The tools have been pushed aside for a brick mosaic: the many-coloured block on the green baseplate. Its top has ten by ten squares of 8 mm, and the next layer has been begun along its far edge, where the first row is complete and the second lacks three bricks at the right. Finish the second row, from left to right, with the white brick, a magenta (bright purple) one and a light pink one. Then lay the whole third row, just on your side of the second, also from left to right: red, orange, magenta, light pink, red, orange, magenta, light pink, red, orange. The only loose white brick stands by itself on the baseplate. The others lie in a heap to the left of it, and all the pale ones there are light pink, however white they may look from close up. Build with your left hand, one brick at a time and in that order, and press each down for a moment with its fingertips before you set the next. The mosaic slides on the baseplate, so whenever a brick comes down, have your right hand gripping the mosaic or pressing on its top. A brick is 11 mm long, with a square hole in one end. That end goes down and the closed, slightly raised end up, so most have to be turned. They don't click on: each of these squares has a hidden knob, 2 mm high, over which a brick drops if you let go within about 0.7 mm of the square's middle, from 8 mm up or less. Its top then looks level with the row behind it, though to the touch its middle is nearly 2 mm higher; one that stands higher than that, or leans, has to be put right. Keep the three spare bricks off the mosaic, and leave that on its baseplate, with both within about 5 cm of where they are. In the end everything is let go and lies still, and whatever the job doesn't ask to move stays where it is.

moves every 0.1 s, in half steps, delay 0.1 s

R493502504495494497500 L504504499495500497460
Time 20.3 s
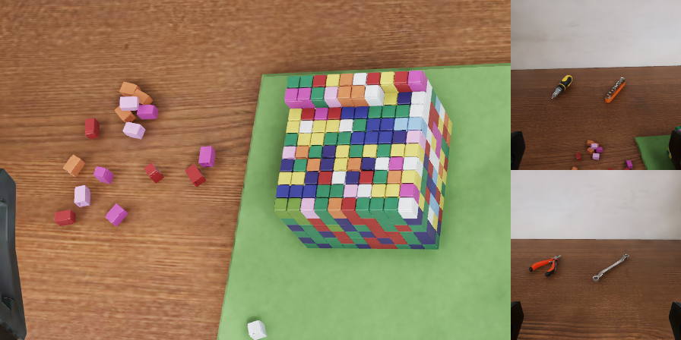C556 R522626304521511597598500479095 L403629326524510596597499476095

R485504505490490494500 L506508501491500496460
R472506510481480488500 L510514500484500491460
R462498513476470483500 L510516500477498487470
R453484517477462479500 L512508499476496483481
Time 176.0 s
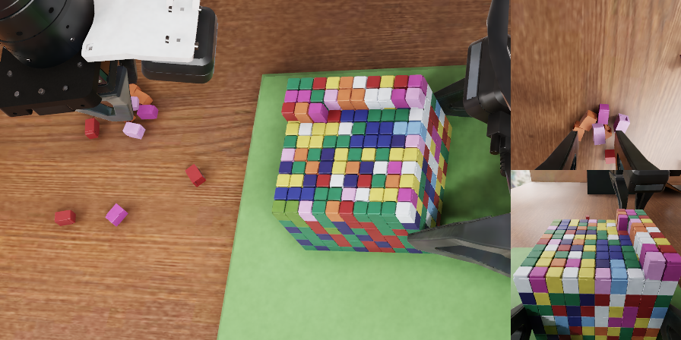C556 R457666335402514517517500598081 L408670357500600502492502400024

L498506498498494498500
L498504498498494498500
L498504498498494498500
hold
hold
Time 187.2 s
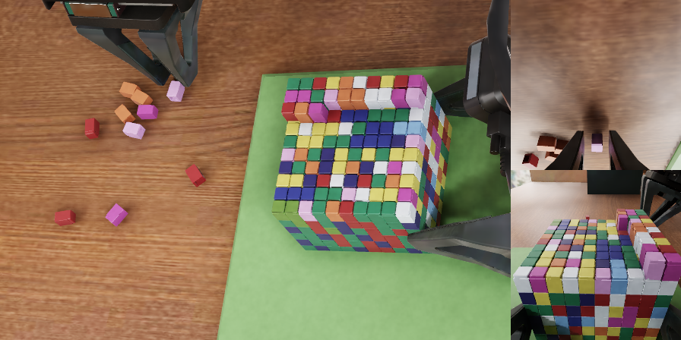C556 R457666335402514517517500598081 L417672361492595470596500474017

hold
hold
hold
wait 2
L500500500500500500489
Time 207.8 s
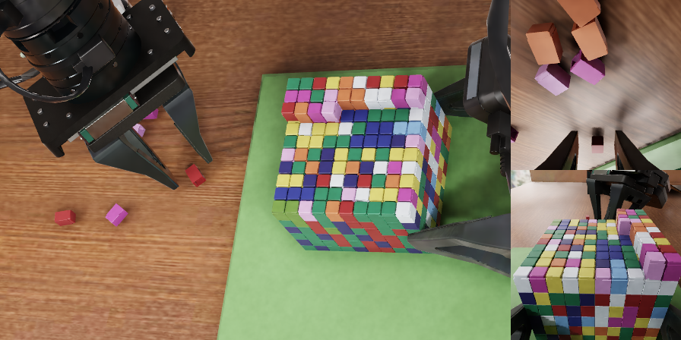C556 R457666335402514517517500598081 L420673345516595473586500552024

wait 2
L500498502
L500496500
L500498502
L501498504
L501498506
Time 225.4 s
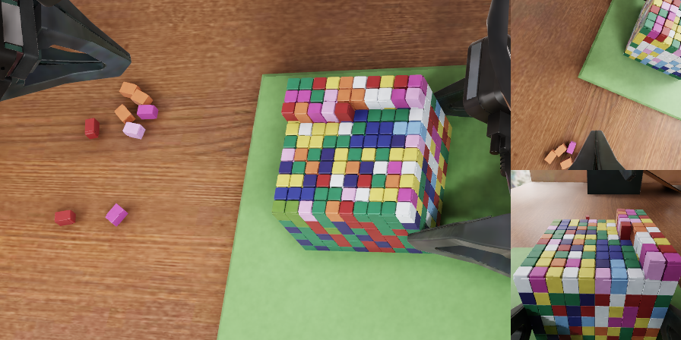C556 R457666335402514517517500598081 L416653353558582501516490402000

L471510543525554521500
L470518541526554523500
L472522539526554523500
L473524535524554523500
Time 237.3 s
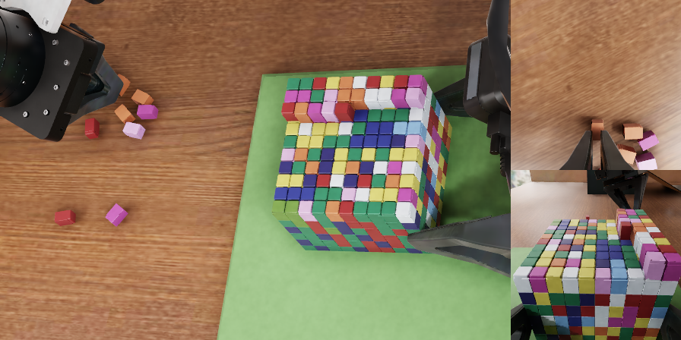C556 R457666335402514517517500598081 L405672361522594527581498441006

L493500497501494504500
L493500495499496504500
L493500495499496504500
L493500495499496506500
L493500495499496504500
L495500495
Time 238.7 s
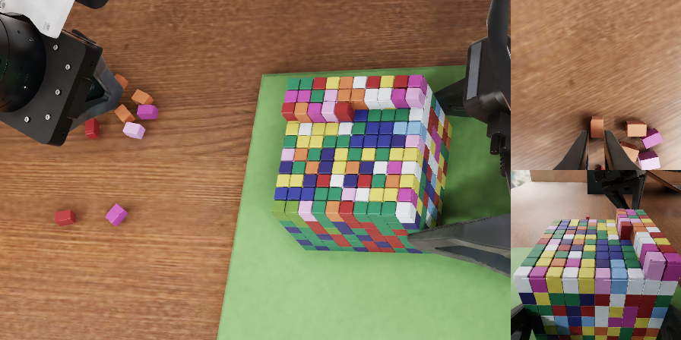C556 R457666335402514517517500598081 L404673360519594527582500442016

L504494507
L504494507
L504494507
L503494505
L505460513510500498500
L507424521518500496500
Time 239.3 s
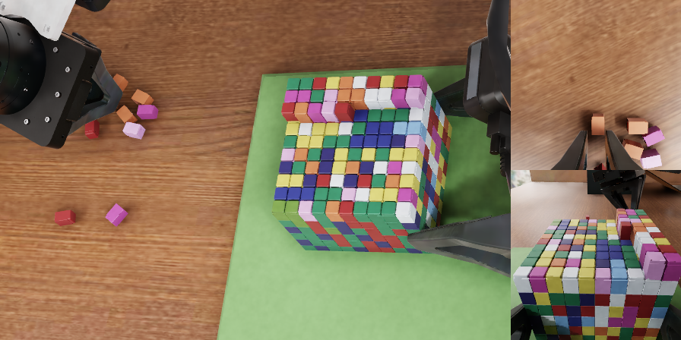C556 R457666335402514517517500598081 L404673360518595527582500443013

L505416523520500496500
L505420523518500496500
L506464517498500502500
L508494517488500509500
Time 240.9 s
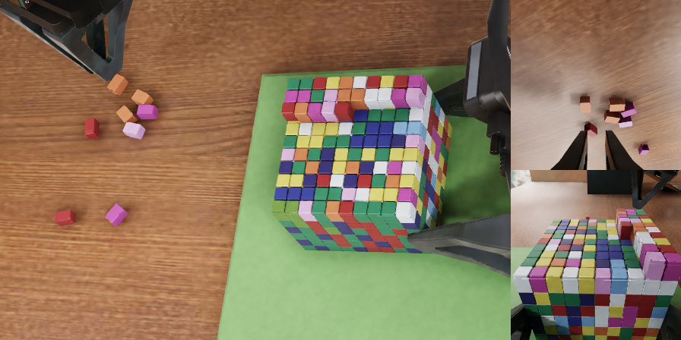C556 R457666335402514517517500598081 L407666362484595475581498442013

L498504517503500505500
L499502515
L501506512
L500508508
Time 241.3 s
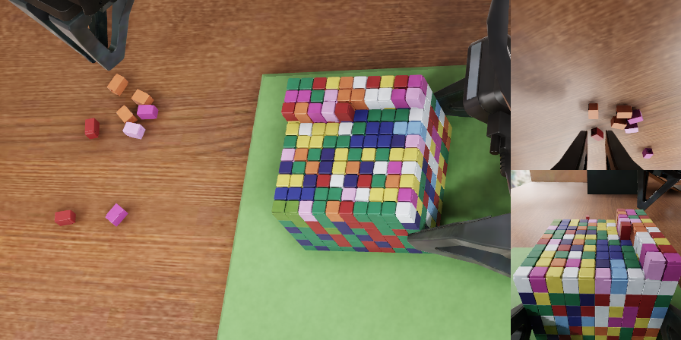C556 R457666335402514517517500598081 L407666363483595476582500442013

L501508506
L501504504
L503502503
hold
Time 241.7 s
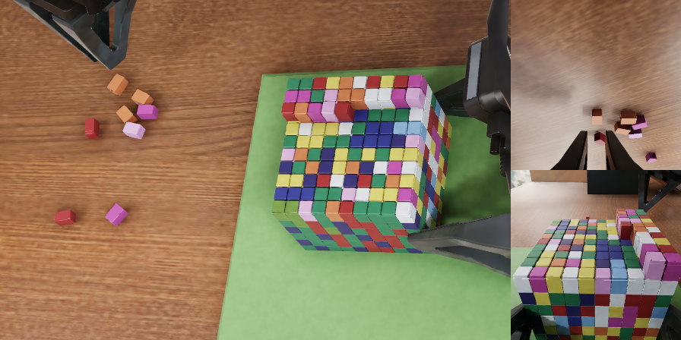C556 R457666335402514517517500598081 L407667364482595476582500442013

hold
hold
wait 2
L496508499500498500505
L494516499498498500505
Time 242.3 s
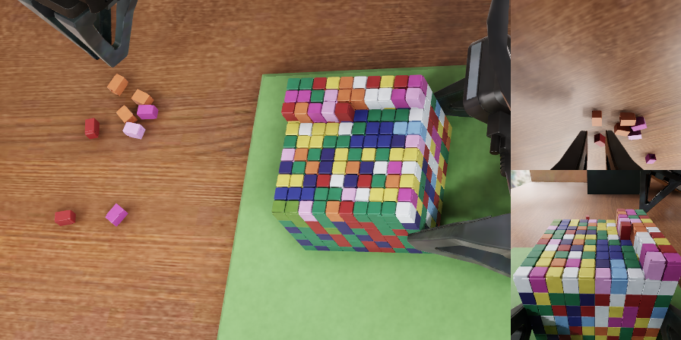C556 R457666335402514517517500598081 L407667364482595476581501442013

L494518499
L493522497
L496520501
L496518501
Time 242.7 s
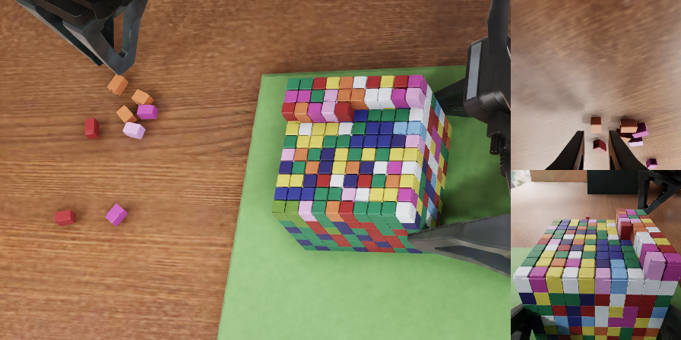C556 R457666335402514517517500598081 L407669364482595475582500442017

L493518497
L493518497
L495516495
L494518493
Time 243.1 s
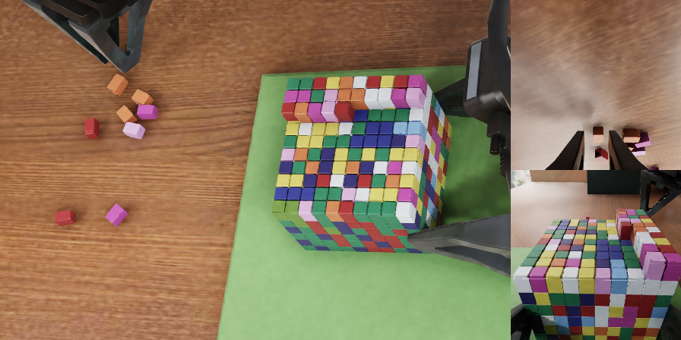C556 R457666335402514517517500598081 L407670365482595476582501442017

L493514495
L492512494
L492510494
L494510493
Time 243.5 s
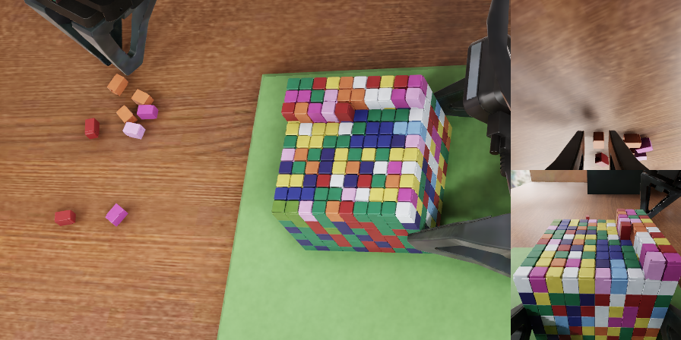C556 R457666335402514517517500598081 L407671365482595476582501442017

L494510493
L494510493
L496506493
L497504495
hold
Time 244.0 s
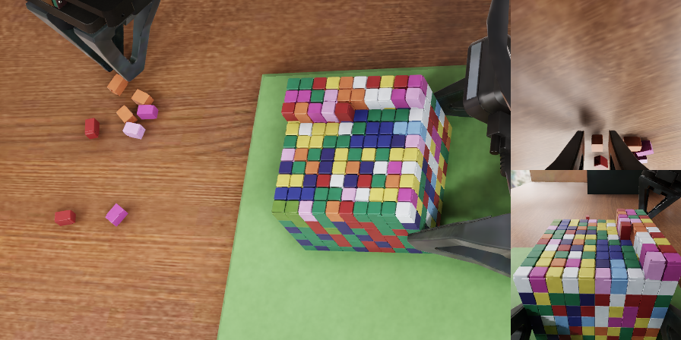C556 R457666335402514517517500598081 L407672364482595475582500442017

hold
hold
hold
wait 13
L500498500500500500489
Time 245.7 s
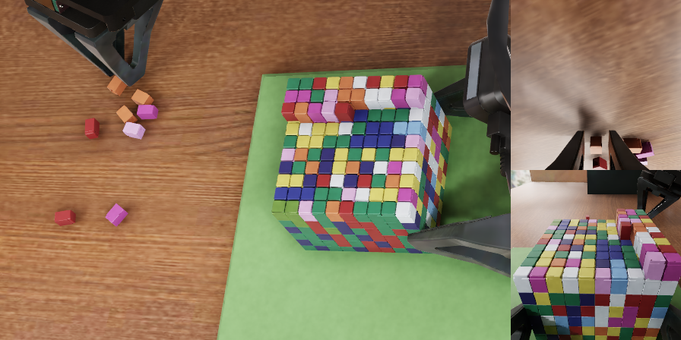C556 R457666335402514517517500598081 L407672364482595474582500442017

L500500500500500500489
hold
hold
hold
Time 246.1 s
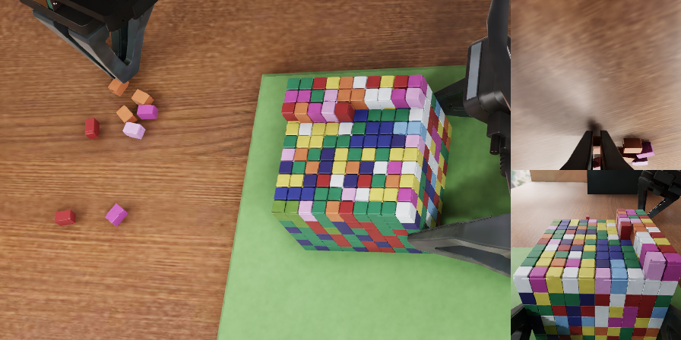C556 R457666335402514517517500598081 L407672364482595474582500442006

hold
L504460507508500498508
L505418513518500496500
L511402512521500493500
L516394507521500491500
L523418491524496487500
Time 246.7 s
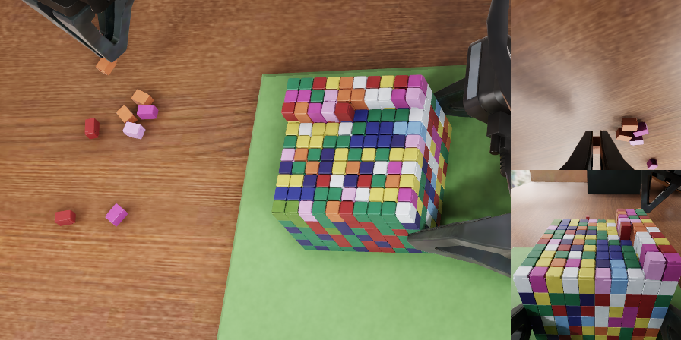C556 R457666335402514517517500598081 L407665365483597480582502442006

L531446475526492480500
L538460467529488475500
L543458464528486471500
L547460465528486471500
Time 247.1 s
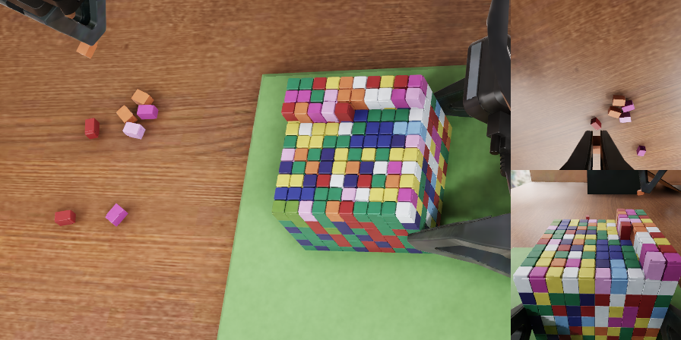C556 R457666335402514517517500598081 L408658363491599495584505446006

L551466464528488471500
L557464463532488470500
L557460463534488470500
L559458460537486471500
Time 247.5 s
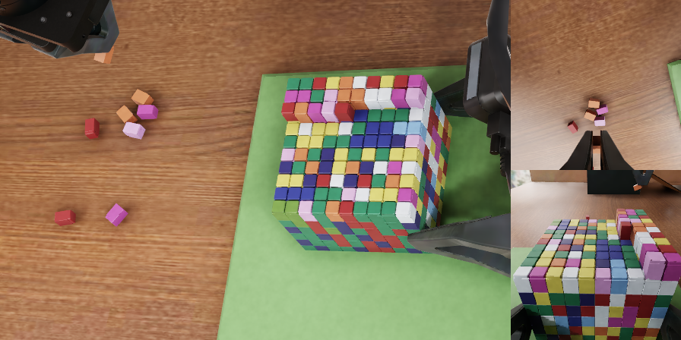C556 R457666335402514517517500598081 L413655359503599515588505453006

L559460460537486471500
L558468458535486474500
L554474459536486476500
L552480458536486478500
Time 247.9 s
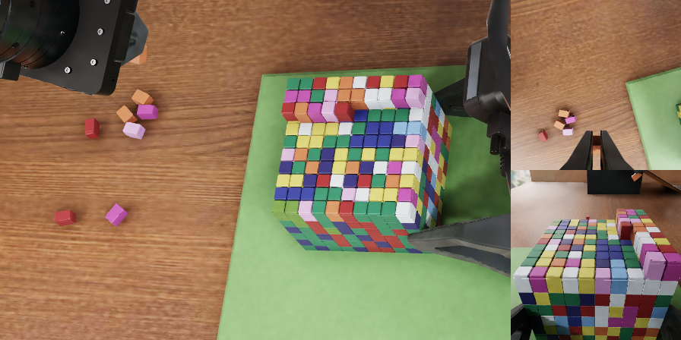C556 R457666335402514517517500598081 L422650354515591539591503459006

L546484457536484480500
L542488458537482482500
L540490460537480483500
L538492461540478485500
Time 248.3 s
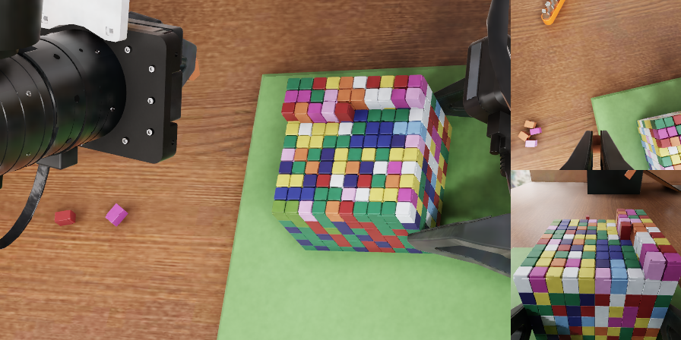C556 R457666335402514517517500598081 L432648347524574562593500464006

L537494463540478485500
L533496464540476487500
L529496465541474489500
L529498467541474491500
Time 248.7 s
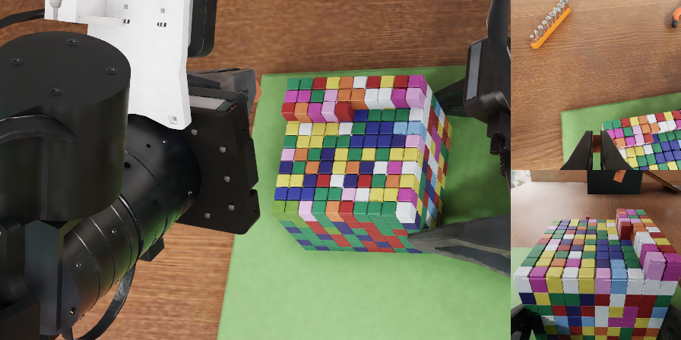C556 R457666335402514517517500598081 L440647341527556578595499469006

L522510470536474494500
L509516477525478501500
L505516485517480504500
L510510492513486503500
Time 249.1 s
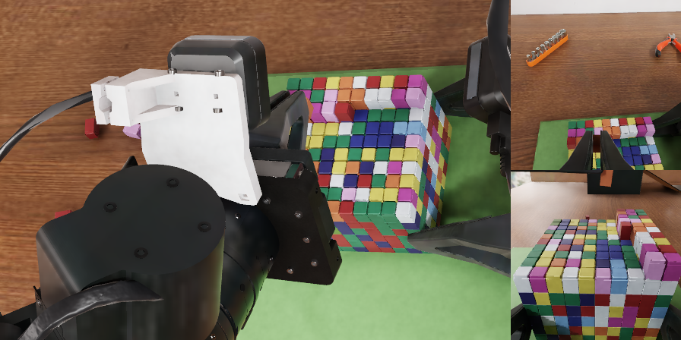C556 R457666335402514517517500598081 L447648337523539589597498476006

L515510493511490502500
L517506494510492500500
L517504494508494498500
L520504496
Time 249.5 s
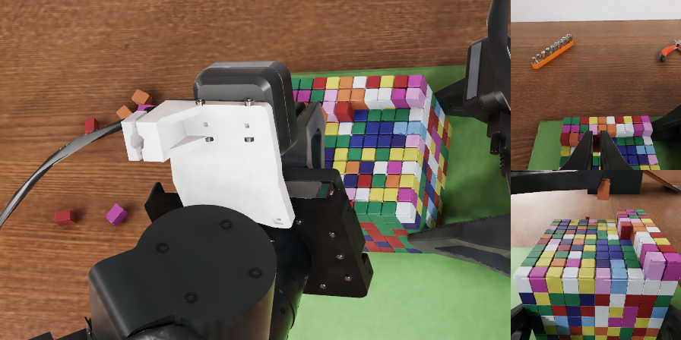C556 R457666335402514517517500598081 L448650336518533593598500481006

L522504497
L527502500
L529496502
L527490502503500495500
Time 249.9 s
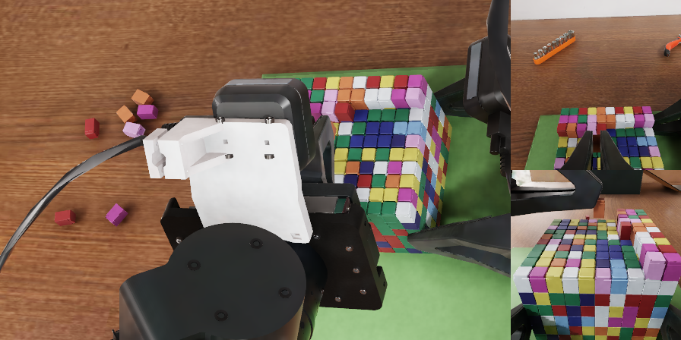C556 R457666335402514517517500598081 L449652336516533593598502482006

L525488501503502495500
L523488501503502495500
L521488501
L520490500
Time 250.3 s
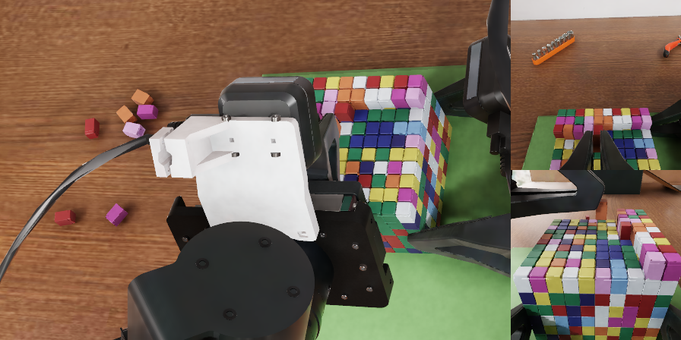C556 R457666335402514517517500598081 L450652336516533593598502483006

L516490500
L510496500
L504498501
hold
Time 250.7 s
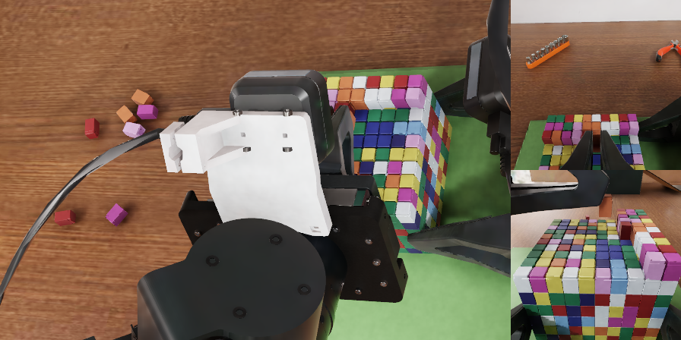C556 R457666335402514517517500598081 L452651336517532593598501482006

hold
hold
L501504504
L499508506
L497512507498498500500
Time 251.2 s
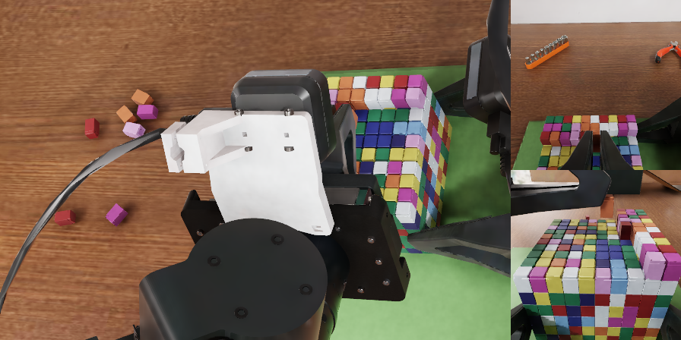C556 R457666335402514517517500598081 L452651336517531593598500482006

L498512509
L500512508
L498510509
L496508509
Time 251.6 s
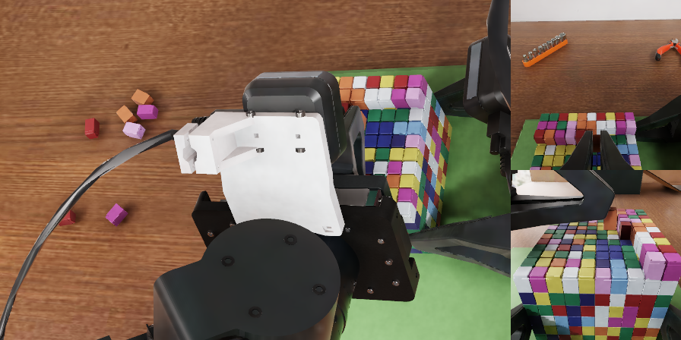C556 R457666335402514517517500598081 L453653336517532593598500482006

L496506509
L496506509
L496504509
L495504507
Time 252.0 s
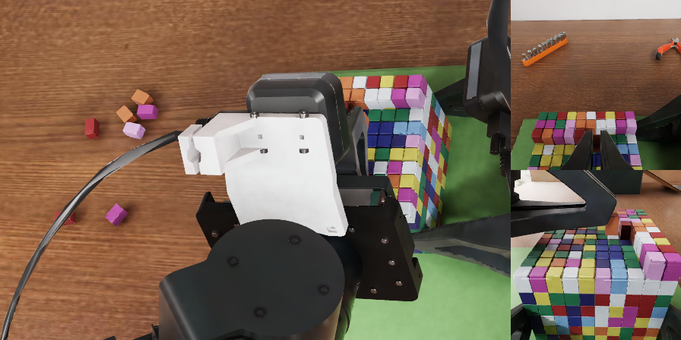C556 R457666335402514517517500598081 L453653337517532593598500482006

L495502507
L495504507
L497504505
hold
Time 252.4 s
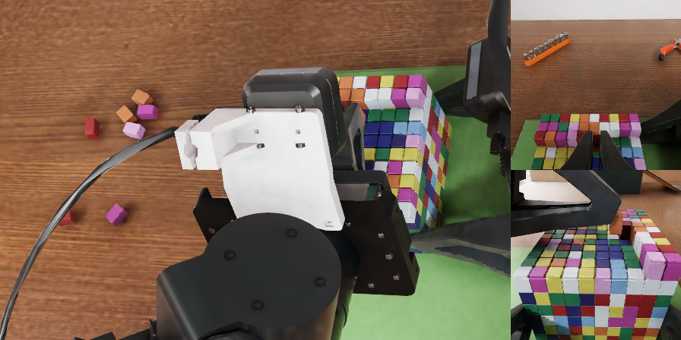C556 R457666335402514517517500598081 L452653338516532593599500483006

hold
hold
hold
hold
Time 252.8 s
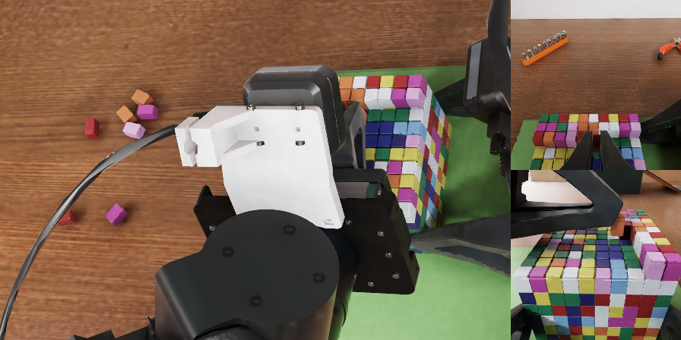C556 R457666335402514517517500598081 L452654338517532593598500482006

L498502502
L497502505
L497504507
L500502508
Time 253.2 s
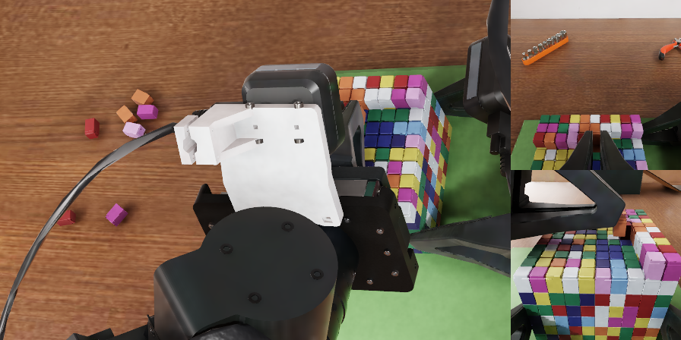C556 R457666335402514517517500598081 L452654338517532593598499482006

L501504506
L501502506
L503500505
L503498505
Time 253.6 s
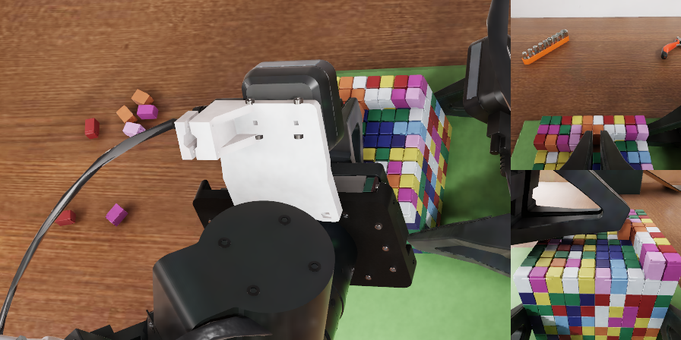C556 R457666335402514517517500598081 L452655339517533593598500482006

L501498506
L501498504
hold
hold
